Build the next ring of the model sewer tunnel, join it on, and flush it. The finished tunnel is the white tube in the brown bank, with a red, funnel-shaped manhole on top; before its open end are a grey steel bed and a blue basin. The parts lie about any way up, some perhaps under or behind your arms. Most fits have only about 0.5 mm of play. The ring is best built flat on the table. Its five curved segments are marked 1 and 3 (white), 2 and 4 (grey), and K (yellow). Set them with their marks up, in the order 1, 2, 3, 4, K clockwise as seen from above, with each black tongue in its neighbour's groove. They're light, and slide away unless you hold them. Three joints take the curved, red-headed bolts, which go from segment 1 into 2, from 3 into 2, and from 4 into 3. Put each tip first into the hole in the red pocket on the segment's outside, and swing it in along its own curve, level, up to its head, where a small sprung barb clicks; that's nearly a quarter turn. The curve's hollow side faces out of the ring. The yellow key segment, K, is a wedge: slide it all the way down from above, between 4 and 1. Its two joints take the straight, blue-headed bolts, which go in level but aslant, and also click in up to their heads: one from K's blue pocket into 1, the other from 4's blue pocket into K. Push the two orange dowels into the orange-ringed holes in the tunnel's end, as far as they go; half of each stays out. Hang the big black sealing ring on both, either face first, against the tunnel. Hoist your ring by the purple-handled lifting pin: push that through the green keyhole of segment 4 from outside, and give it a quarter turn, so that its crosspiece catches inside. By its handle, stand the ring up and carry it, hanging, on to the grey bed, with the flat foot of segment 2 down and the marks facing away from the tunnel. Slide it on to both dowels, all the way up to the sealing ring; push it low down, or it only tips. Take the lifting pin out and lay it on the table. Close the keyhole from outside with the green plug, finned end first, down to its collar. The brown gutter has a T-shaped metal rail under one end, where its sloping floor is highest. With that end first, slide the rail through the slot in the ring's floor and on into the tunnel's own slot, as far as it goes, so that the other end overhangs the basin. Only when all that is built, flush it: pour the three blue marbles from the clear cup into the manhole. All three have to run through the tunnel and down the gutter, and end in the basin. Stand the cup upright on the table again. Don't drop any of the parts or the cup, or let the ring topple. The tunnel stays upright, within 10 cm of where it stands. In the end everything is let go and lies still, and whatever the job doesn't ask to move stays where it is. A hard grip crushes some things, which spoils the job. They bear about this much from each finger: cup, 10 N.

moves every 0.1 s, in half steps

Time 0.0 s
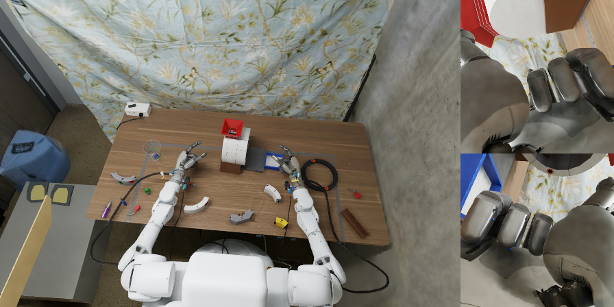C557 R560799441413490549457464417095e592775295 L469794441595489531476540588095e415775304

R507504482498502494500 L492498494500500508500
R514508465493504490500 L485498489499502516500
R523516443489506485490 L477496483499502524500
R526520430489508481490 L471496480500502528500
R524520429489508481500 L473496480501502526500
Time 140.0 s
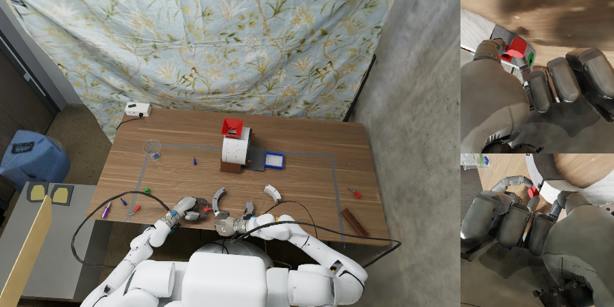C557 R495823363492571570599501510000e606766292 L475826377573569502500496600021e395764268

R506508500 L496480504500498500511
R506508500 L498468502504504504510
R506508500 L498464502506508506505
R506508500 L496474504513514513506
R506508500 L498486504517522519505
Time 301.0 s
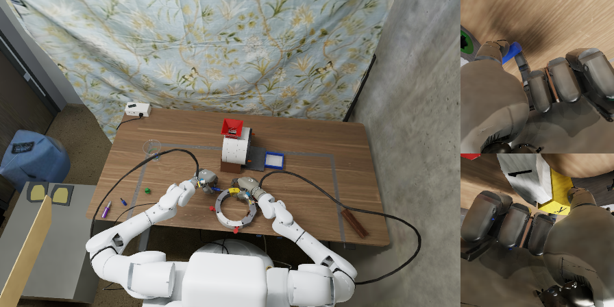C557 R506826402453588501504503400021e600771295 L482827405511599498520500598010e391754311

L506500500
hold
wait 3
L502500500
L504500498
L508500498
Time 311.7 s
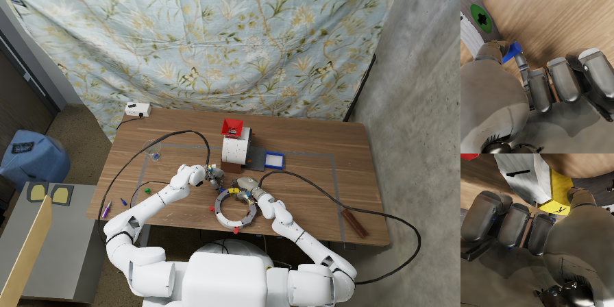C557 R506827402453588500504503400021e600771295 L489827404504593464519535592010e403755327

R504502500 L506500498
R506502500 L508500498
R506502500 L510500497
R506502498 L512500497
R506502498 L510500497
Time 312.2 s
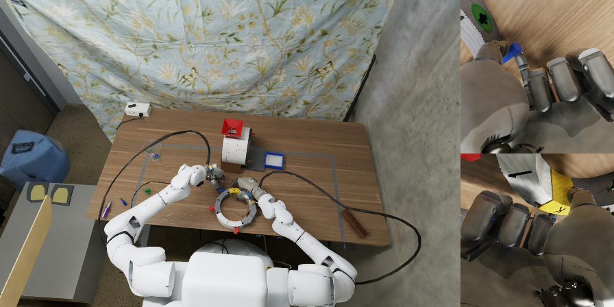C557 R506827402453588500504503400021e600771295 L490826404504593464518535592010e403755327

R504502498 L508500498
L506500498
L506498498
L506498498
L504500498
L504500498
L504500498
L504500498
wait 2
R502500500 L502500500500500500505
R500500500
R500500500500500500514 L502500500500500500514
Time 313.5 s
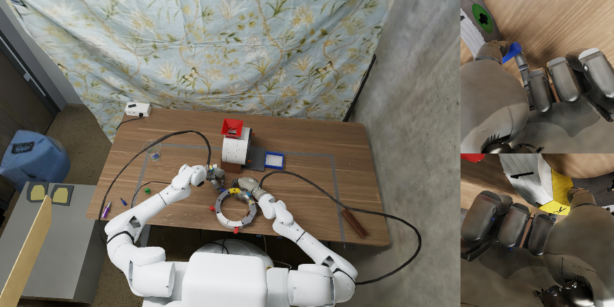C557 R507827402453588501504503400021e600771295 L490826404504593464518534592011e404755327

L500500500500500500505
hold
R496494500502500502490 L490504503
R494492502502498502488 L488504503
R496492502502498500495 L490504503
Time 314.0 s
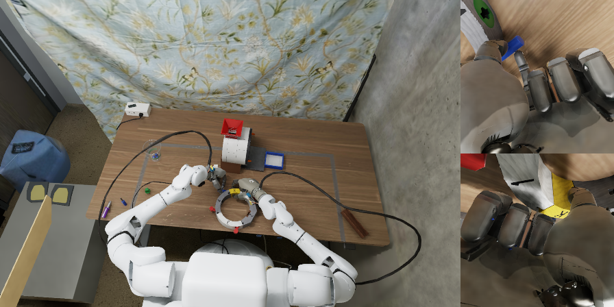C557 R507828401453588500503502400022e600771294 L491826403505593465519534592013e404755328

R498492502 L492502502
R498494502 L496502502
R498494502
R498496502500500502514 L494500502500500500508
R498496502500500500514 L494498502500500500508
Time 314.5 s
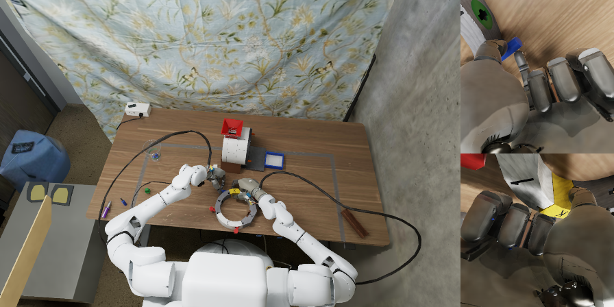C557 R507828401453588500504502400026e600770294 L490826403504593464519534592015e403755327

R502484502500500500510 L484492503
R508472504500500500505 L480484505
R518456503500504500508 L470464508
R524446503500506500506 L468446508
R526462497500518502505 L456442506506494496505
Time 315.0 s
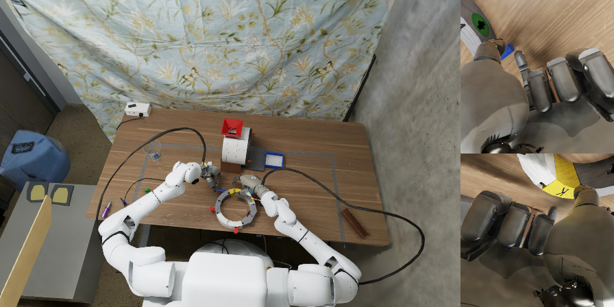C557 R509819401453588501502502400037e603769294 L485822404504593463518536592017e400752327

R530486490500530502500 L444448503510488491505
R519504485498522502500 L454472495508490494500
R509504481498520504500 L449490485508486492500
R517502489500526504500 L443494479509482487500
R515502487498526504500 L429502478509480489500
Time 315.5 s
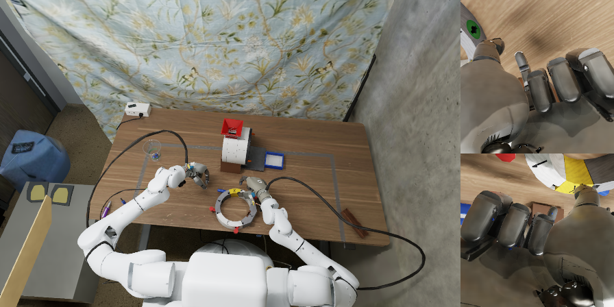C557 R515817401454588512480503402038e600772287 L472813404516595473510526596020e388746315

R515506485496526504500 L429504476511482489500
R517504487498528502500 L426502474511480489500
R511506483498526504500 L428504474510482491500
R509506481498526504506 L428504474509482489500
R513506483498528504506 L428504472509480487500e474448433
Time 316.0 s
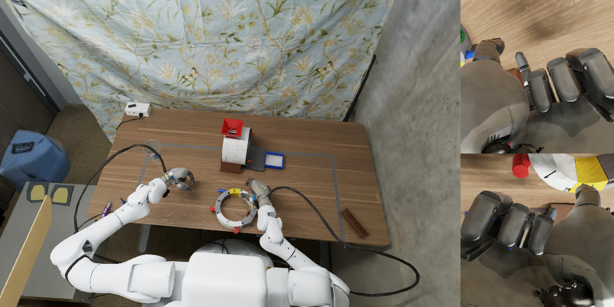C557 R521816399457587525455503411042e592778281 L454811401532594489493513599020e377732297

R511506483498524504500 L428508472508482492500e483458439
R501506488498512502500 L430510468507482490500
R498506492 L424510470509480489500
R498504496 L428510470509480489500e499522412
R498504498 L424512466509478485500e507562383
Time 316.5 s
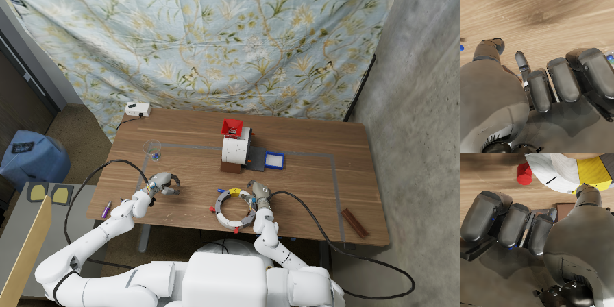C557 R522817397458586528448502414044e588780279 L440810398539592503482505598020e374726285

R498504498e485508487 L418508469509474481500
R500504498e483508485 L429500478509478485500
R500508496 L429496482509478487500
R502504498 L427496480511478485500e520528429
L429498480511478487500e522528437
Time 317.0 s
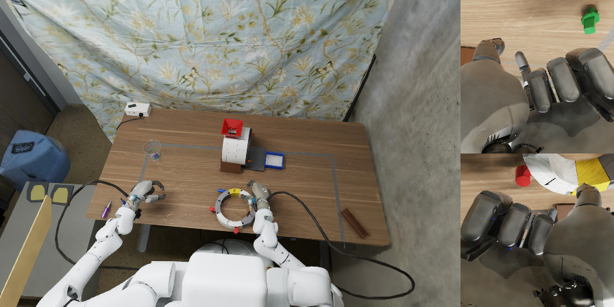C557 R522817397458586527448502414044e587781278 L422810392549585519464500593020e378736264

L427500482511478487500
L427496482511478485500
Re483506487 L429496482511478487500
Re483508485 L427498482511478487500
L427496482513478485500
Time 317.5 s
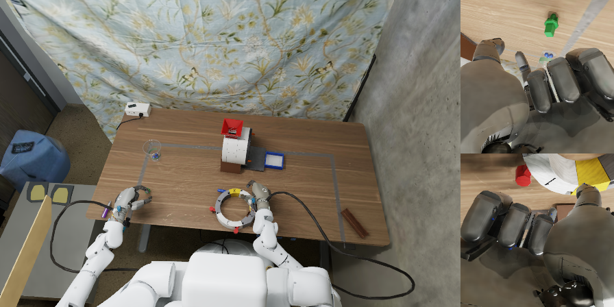C557 R522817397458586527448502414044e585781276 L404809388553575539446495584021e383741252

L429498484511480487500
L429496484511480487500
L425492486513478487500
L427494486511478487500
Re485506489 L429494486511478487500
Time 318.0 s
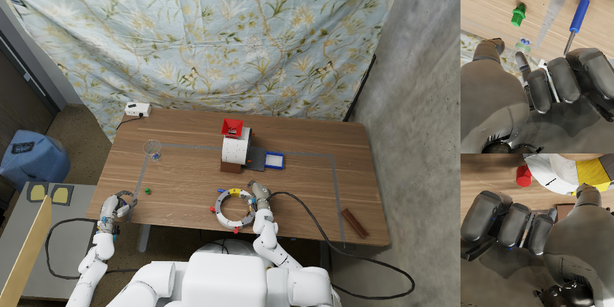C557 R522817397458587527448502415044e584782276 L389808384553566553433494574021e387745247

Re485506489 L431490486513478487500
L433492488513480487500
L458496492508488494500
L466496494506490494500
L470492494508490494500
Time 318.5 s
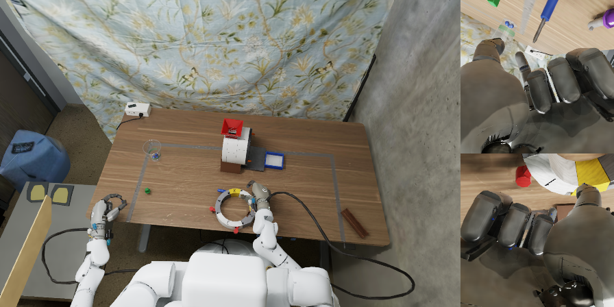C557 R522817397458587527448502414044e583782274 L375807382550557566423495563021e391749245

L468496494508490494500
L472496496506492494500
Re487504491 L478496497504494496500
Re487504491 L484498497504494496500
L484496497504494496500
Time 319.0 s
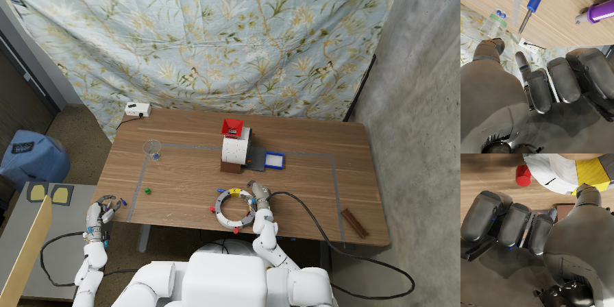C557 R522817397458586527448502414044e581783273 L369807381548552570419495559021e393752245

L484496497504494496500
L484496497504496498500
L488496497504496498500
L492496498
L498498500
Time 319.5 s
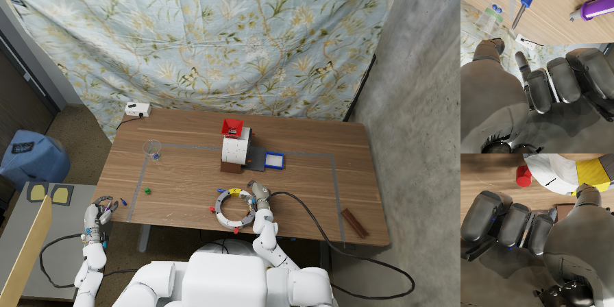C557 R522817397458587527448502414044e581783273 L367807380547550573417496556021e393753245

L498498500
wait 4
R498510502 L504508506500502500500
R494520502 L507518514500504500500
R492528502 L513530521500506500500
R492528502498498502500 L513530523500508500500
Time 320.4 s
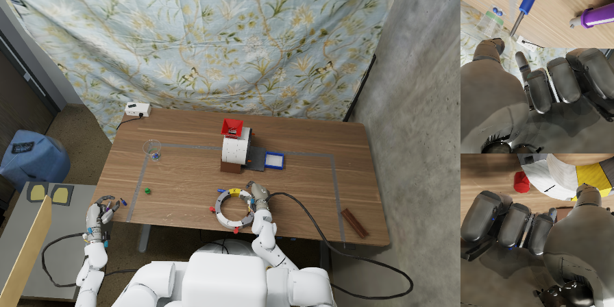C557 R521820397458587528448502414044e580783273 L368809382548550572418496558021e394755248

R494524502 L511528521500508500500
R500512502 L505516516
R498510502 L507512514
R496510502 L509512512
R496512502 L507514510
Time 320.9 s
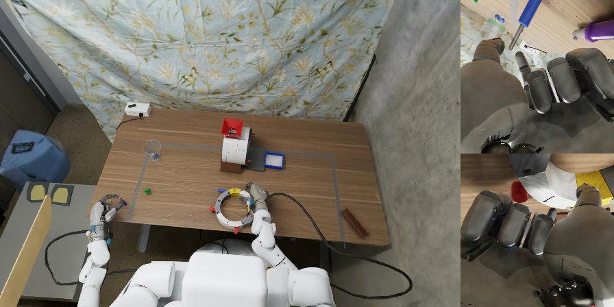C557 R520824398457586526449501414044e579783272 L370814385551550570420496560021e394759254

R498510502 L505514510
R498506500 L504510506
R498506500 L504508506
R496508502 L504510506
R496510502 L506512506
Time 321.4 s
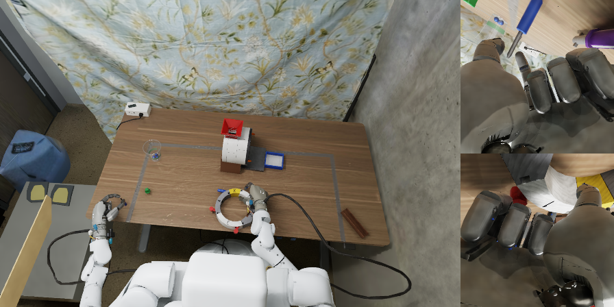C557 R520826398457586526449501414044e578783272 L371817387551550570420496560021e395760256

R498506500 L504508504
L502502502
hold
hold
R500500500500500500460 L500502500500500502477
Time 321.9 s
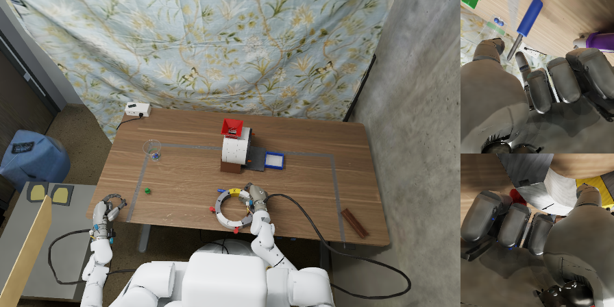C557 R520827398457586526449501414033e578784272 L371817387551550571420496560013e395761257

R500500500500500500460 L500502500500500502477
R500500500500500500483
R500500500500500500483
R500500500500500500483
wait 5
L502486500
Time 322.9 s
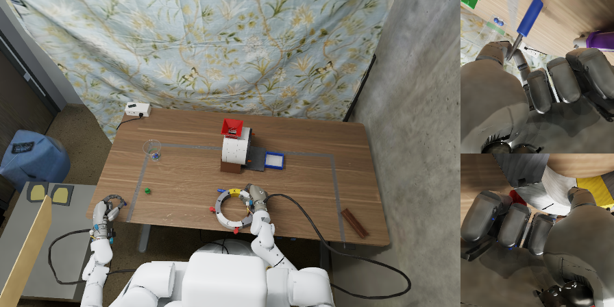C557 R520827398457586526449501414022e578784272 L371817387550550571420495560003e395761256

L502472500
L526468503498508508500
L552470505499514518500
L571480508497518522500
L573488508497518522500
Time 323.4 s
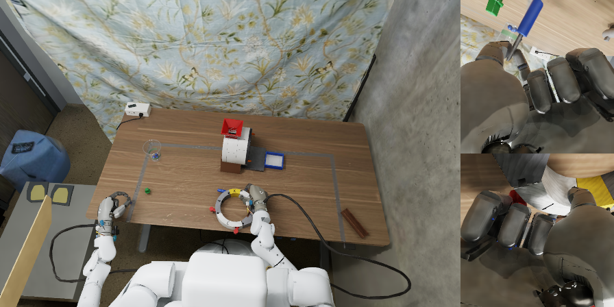C557 R520827398457586526449501414022e578784272 L382813389550557565427487567003e393757253

L567492508497516520500
L569494508497514518500
L573496508497516520500
L570496506497516520500
L571496508497516520500
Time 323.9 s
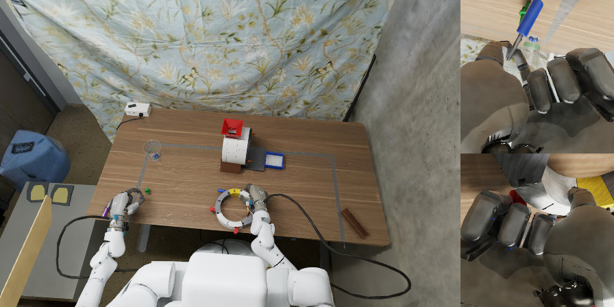C557 R520827398457586526449501414022e578784272 L398812391546568557440477577003e390753252

L575496508495518520500
L573494508497516518500
L573494508497516520500
L577496508495518520500
L572494506497516518500
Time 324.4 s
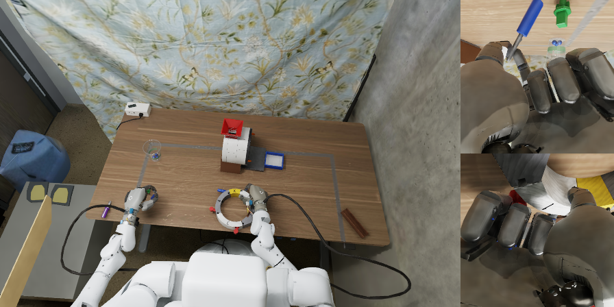C557 R520827398457586526449501414022e578784272 L415812393540578548456470585003e388750254

L573494508497516520500
L577496508495518520500
L575492510497518518500
L573492512499518520500
L577494512497518524500
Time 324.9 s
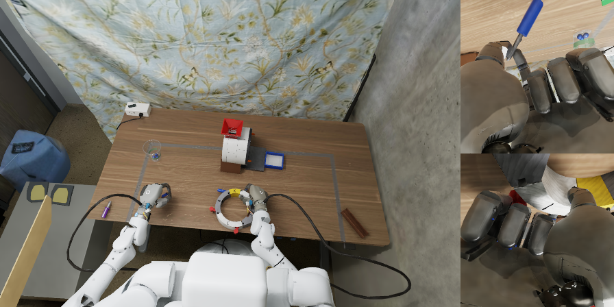C557 R520827398457586526449501414022e578784272 L431813394530587540474467591003e385749260

L567490510497516518500
L563488512497518520500
L559494515495522526500
L555490517498526530500
L541488518498526530500
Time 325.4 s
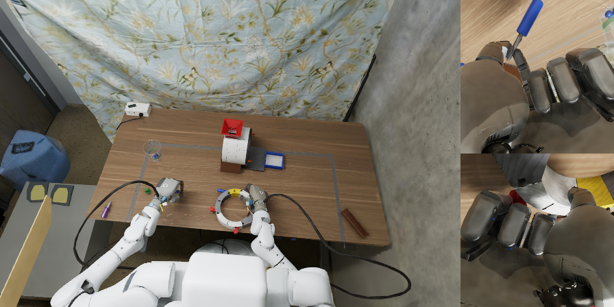C557 R520827398457586526449501414022e578784272 L445813397516593532498468595003e381746271

L529490518496524530500
L525490519496524532500
L523488521498524532500
L525488521498524530500e501500550
L529494524498524530500e509516550
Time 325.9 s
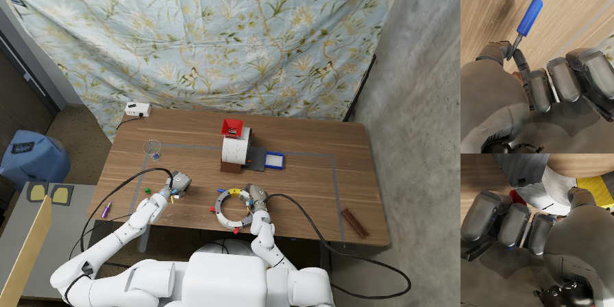C557 R520827398457586526449501414022e578784272 L450814399494596526526477594003e379742285

L534498530498524528500
L538506538498524528500
L541510546498524530500
L547514549496524528500
L549512549497522526500
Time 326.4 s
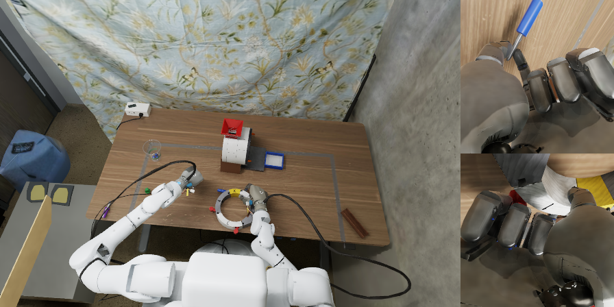C557 R520827398457586526449501414022e578784272 L458819407473593524549492587003e385750301

L534502538501514516500
L528508526501510510500
L519518521499508512500
L521522517497508510500
L515510513498506506500
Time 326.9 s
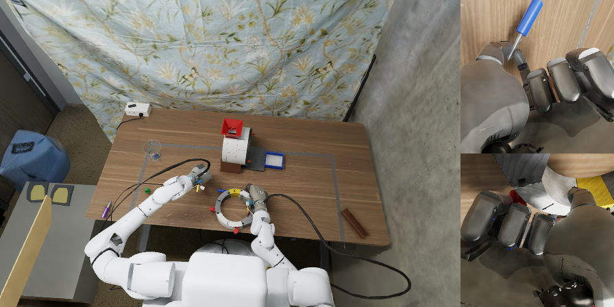C557 R520827398457586526449501414022e578784272 L464823412466590526557499582003e392755310

L504508508
L500512504
L502516500
L502516500
L502516500
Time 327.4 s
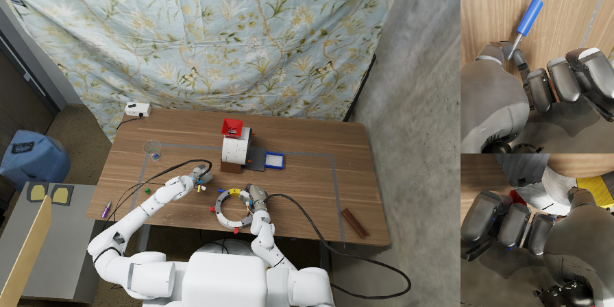C557 R520827398457586526449501414022e578784272 L464827413465590526558499582003e393756312

L500516500
L500512498
L500508498
hold
hold
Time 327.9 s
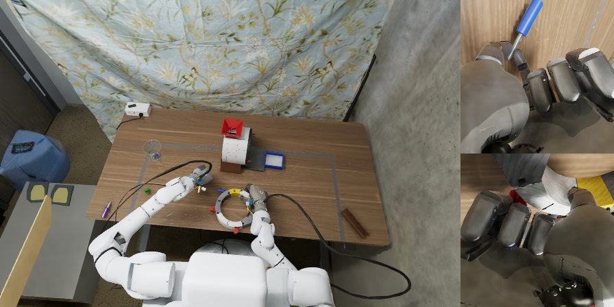C557 R520827398457586526449501414022e578784272 L464829413465590526558499582003e394757311

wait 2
L500506500
L500512500
L500518498
L500520498
L500516498500500500514
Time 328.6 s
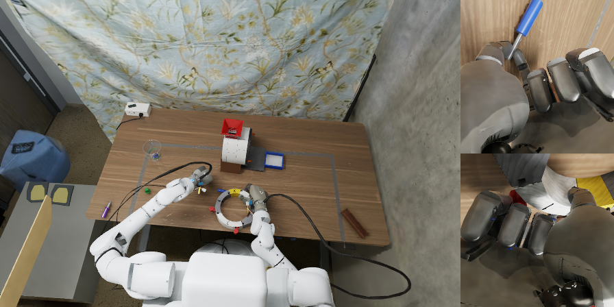C557 R520827398457586526449501414022e578784272 L464831413465590526558499582003e394757311

L500510498500500500508
L502504498500500500509
L500502500500500500507
hold
hold
